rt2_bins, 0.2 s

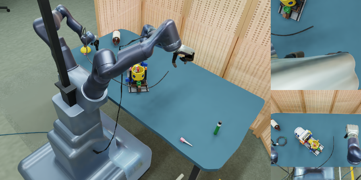R 461 -266 282, 7 17 -98, 96 -29 2, 54, tips -13 84 129, -27 129 150, -30 77 98, -43 78 81, -58 81 72. L 417 443 69, 21 -16 -97, 64 77 1, 33, tips -3 90 120, 15 116 148, 17 78 90, 32 83 76, 51 85 69. Camera -399 -758 994, 52 50 -69, 70 -71 1

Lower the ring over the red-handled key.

0 129 124 130 128 128 128 96 128 128 128 128 128 128 128 128 128 128 128 128 128 128 128 129 127 124 128 128 128 169 128 128 128 128 128 128 128 128 128 128 128 128 128 128 128
